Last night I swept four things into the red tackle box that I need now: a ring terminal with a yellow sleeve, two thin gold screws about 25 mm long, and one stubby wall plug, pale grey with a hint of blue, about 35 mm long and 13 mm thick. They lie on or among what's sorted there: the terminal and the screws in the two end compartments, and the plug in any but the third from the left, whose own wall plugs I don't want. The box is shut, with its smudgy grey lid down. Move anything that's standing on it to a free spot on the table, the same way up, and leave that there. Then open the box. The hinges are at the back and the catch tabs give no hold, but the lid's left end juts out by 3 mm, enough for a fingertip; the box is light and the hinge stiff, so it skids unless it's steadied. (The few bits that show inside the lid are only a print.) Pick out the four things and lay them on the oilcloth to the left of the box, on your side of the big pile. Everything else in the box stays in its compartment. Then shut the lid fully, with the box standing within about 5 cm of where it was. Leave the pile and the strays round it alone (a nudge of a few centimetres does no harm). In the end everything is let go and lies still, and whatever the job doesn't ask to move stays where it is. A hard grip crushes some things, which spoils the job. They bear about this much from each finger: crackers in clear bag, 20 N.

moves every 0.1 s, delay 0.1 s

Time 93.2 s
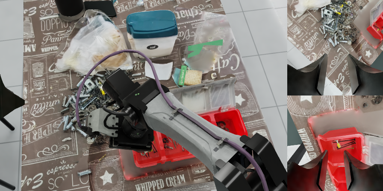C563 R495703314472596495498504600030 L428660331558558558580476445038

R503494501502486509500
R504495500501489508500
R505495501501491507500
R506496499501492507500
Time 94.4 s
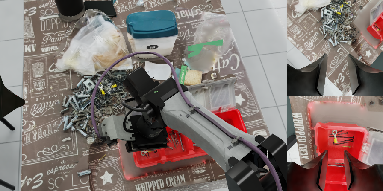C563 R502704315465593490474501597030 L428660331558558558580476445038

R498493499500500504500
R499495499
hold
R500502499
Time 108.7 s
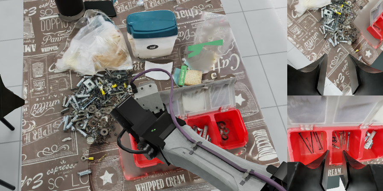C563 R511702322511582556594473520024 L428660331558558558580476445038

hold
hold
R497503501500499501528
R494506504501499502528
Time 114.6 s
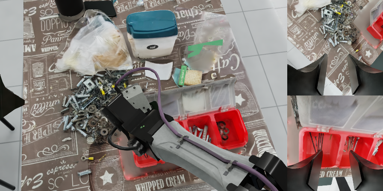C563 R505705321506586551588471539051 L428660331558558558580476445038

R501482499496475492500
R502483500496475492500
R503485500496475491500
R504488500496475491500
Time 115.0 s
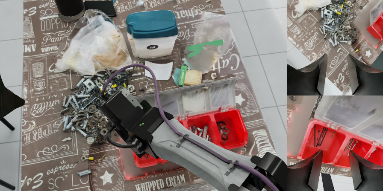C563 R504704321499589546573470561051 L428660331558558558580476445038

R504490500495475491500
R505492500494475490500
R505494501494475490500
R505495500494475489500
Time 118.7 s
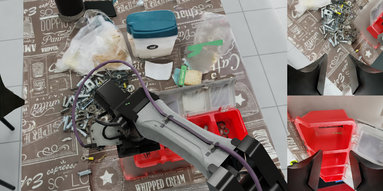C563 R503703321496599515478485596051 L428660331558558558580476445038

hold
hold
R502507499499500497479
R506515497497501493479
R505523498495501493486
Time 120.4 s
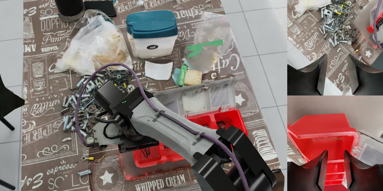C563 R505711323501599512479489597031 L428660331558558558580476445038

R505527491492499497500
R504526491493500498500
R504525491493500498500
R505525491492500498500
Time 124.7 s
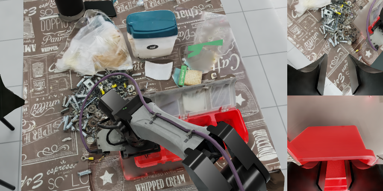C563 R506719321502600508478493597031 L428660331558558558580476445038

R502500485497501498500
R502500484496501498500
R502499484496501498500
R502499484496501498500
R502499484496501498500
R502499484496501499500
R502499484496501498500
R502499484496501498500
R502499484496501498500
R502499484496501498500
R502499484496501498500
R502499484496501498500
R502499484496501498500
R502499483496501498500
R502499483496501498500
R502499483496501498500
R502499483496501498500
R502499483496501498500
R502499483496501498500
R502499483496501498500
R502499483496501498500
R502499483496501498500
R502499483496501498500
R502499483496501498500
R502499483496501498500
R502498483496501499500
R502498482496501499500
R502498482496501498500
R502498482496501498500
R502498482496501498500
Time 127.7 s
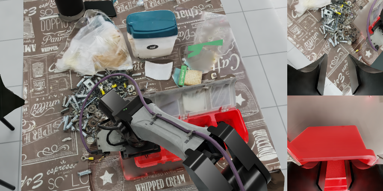C563 R506719321502600509478492597031 L428660331558558558580476445038

R502498482496501498500
R502498482496501498500
R502498482496501498500
R502498482496501498500
R502498482495501498500
R502498482495501498500
R502498482495501498500
R502498482495501498500
R502498481495501498500
R502497481495501499500
R502498481495501498500
R502498481495501498500
R502497481495501498500
R502498481495501498500
R502498481495501498500
R502498481495501498500
R502497481495501498500
R502498481495501498500
R502497481495501498500
R502497481495501498500
R502497481495501498500
R502497481495501498500
R502497481495501498500
R502497481495501498500
R502497481495501498500
R502497481495501498500
R502497481495501498500
R502497481495501498500
R502497481495501498500
R502497481495501498500
R502497481495501498500
R502497481495501498500
R502496481495501498500
R502496481495501498500
R502496481495501498500
R502496481495501498500
R502496481495501498500
R502496481495501498500
R502496481495501498500
R502496481495501498500
R502496481495501498500
R502496481495501498500
R502496481495501498500
R502496481495501498500
R502496481495501498500
R502496481495501498500
R502496481495501498500
R502496481495501498500
R502495481495501498500
R502495481495501498500
R502495481495501498500
R502495481495501498500
R502495481495501498500
R502495481495501498500
R502495481495501498500
R502495481495501498500
R502495481495501498500
R502495481495501498500
R502495481495501498500
R502495481495501498500
R502495481495501498500
R502495481495501498500
R502494481495501498500
R502494481495501498500
R502494481495501498500
R502494481495501498500
R502494481495501498500
R502494481495501498500
R502494483496501499500
R502495488497501500500
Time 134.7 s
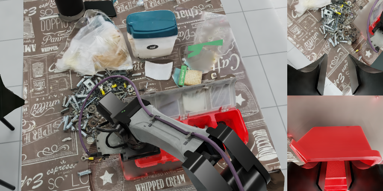C563 R506718318504600507478494597031 L428660331558558558580476445038

R500495494
R498495501
R497496504
R497496504
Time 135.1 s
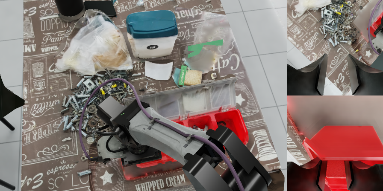C563 R507718315505600504478498598031 L428660331558558558580476445038

R497496504
R498496504
R498497505
R499498505
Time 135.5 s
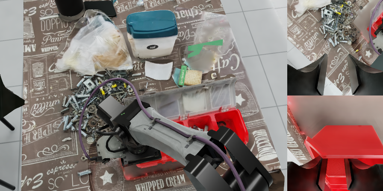C563 R507717314504600503479498598031 L428660331558558558580476445038

R499499505
R499499505
R498499504
R498499504
R498499504
R498499504
R498499504
R498499504
R498500503
R498499503
R498500503
R498499503
R498499503
R499499502
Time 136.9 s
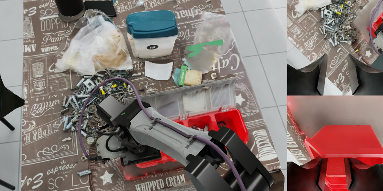C563 R506717315504600504479497598031 L428660331558558558580476445038

R499499502
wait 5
R500492501500500501500
R499484503499500503500
R497476507498500509500
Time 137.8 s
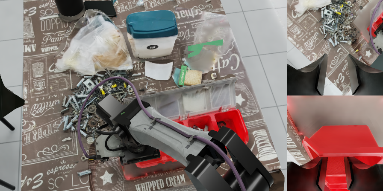C563 R505716316502600505479495598031 L428660331558558558580476445038

R499471509495500513500
R503480503493500510500
R503491495492499506500
R501502486492498502500
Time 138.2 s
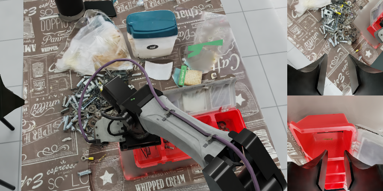C563 R504708323492599509481489598031 L428660331558558558580476445038

R502505484492498501500
R502505486492498500500
R502505486493499500500
R502505487494499500500
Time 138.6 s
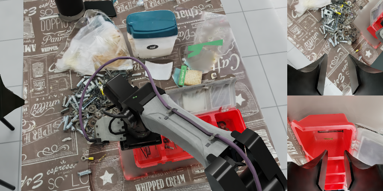C563 R504708322490599507480491598031 L428660331558558558580476445038

R502504491495500500500
R503504493497500499500
R503503496
R503503498
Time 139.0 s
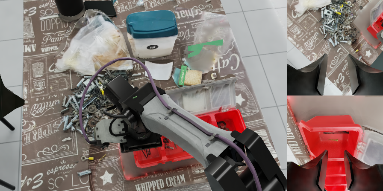C563 R504708319489599503480495598031 L428660331558558558580476445038

R502502500
hold
hold
hold
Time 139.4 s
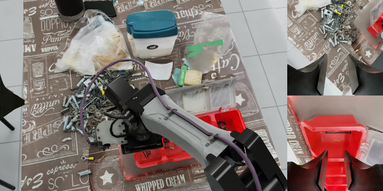C563 R505709319490599502480496598031 L428660331558558558580476445038

hold
R502504499499500492500
R505508497499500484500
R503514500500500485500
R501519504501501489500
R503520506502502493500
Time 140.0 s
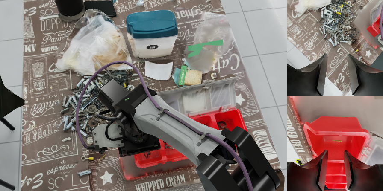C563 R504710317497600500477499597031 L428660331558558558580476445038

R502517509503503496500
R502518508503503496500
R503520507502503496500
R503521506502503496500
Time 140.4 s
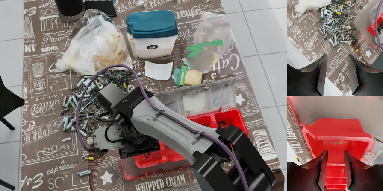C563 R505712317499600500476500597031 L428660331558558558580476445038

R503519507502503497500
R503517506502503497500
R503516505501503496500
R502515505501502496500
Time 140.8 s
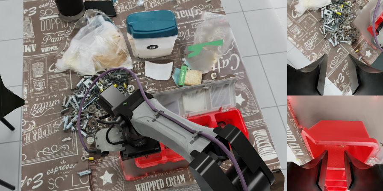C563 R505714317500600500476500597031 L428660331558558558580476445038

R502514506501502496500
R502513506502502497500
R502512506502502497500
R501512506502502497500
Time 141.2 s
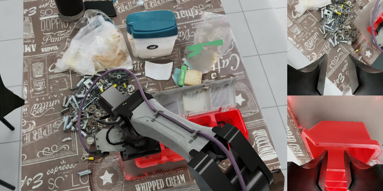C563 R505715317500600499476501597031 L428660331558558558580476445038

R501511507502502497500
R501510506502502497500
R500506504502502498500
R499501503
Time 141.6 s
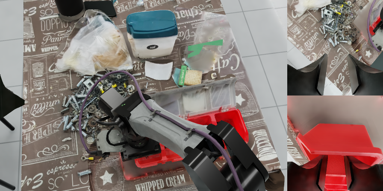C563 R506717317503600500477501597031 L428660331558558558580476445038

R499499502
hold
hold
hold
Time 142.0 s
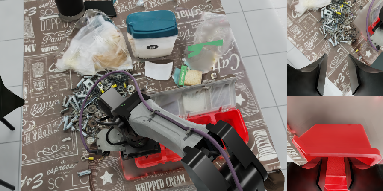C563 R506718318504600501479500598031 L428660331558558558580476445038

R499502500
R499504500
R499506500
R500507500
R501507499
R502506498
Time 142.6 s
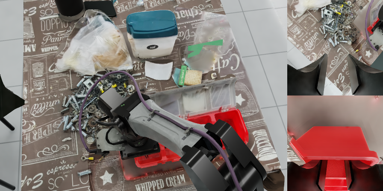C563 R506718319503600502479499598031 L428660331558558558580476445038

R502505497
R503505497
R503505497
R503505496
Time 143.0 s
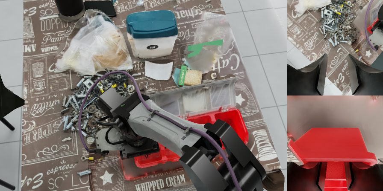C563 R505719319502600502479498598031 L428660331558558558580476445038

R503504497
R502502498
hold
hold
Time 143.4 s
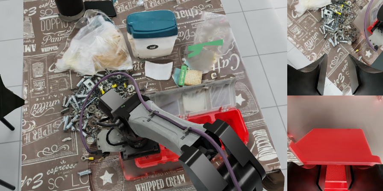C563 R506720318503600502479499598031 L428660331558558558580476445038

R500501499499500500486
R501501499499500500485
R501501498499500500490
R500501497499500500495
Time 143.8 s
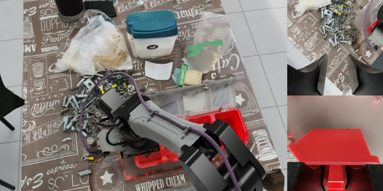C563 R506720319503600502479499598022 L428660331558558558580476445038

R501501497499500500495
R501500498499500500495
R501500498499500500505
R501500498
R501500498
R501500498
R501500498
R501500498
R501500498
R502500498
R501491498
R500482498
R499467498
R498451498
R496433501
R496421500
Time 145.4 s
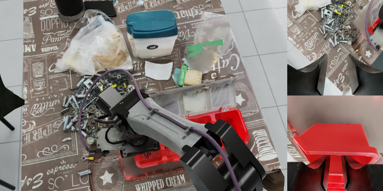C563 R506715319505600500479501598022 L428660331558558558580476445038

R487429491501505502500
R477440482501510503500
R479457479500510503500
R474472476499512503500
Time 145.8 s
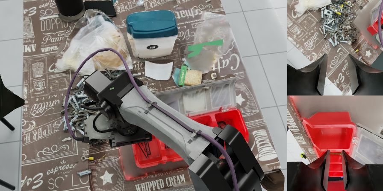C563 R500700319503600502482498598022 L428660331558558558580476445038

R471483477498515503500
R463488477499517504500
R457495476498519505500
R457499475498521506500
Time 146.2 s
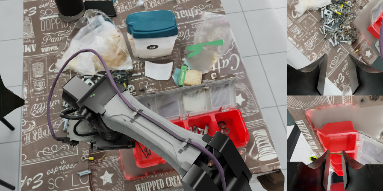C563 R492696314502600503492497600022 L428660331558558558580476445038

R464498479498520506500
R468507483499516505500
R468515486500512505500
R466522488500509505500
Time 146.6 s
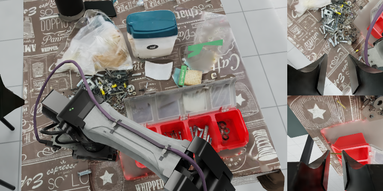C563 R481700306501600501510499600022 L428660331558558558580476445038

R467526491501507506500
R471525494501505507500
R476521497501504507500
R478518499501504507500
